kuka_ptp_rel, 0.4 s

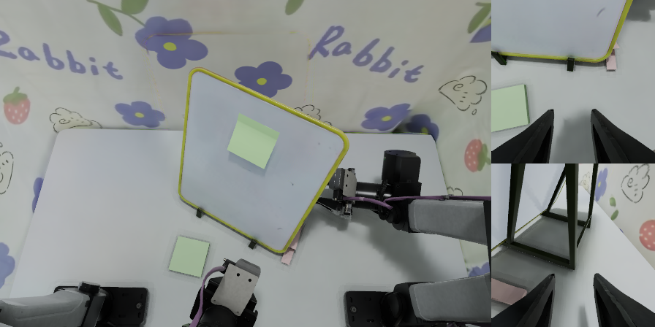R joints 2 95 21 20 -67 -58, 246 -148 68, 20 93 -31, 98 -18 12, 37. L joints -101 88 54 -48 -37 -75, 44 17 107, 57 -23 -79, -39 -92 -1, 36. Camera 48 -5 710, 38 1 -93, 2 -100 -1

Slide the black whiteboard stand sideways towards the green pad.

R: PTP_REL {A1 7.82, A2 4.54, A3 -6.37, A4 26.46, A5 10.53, A6 17.75}
R: GRIP(36.5)
L: GRIP(35.5)
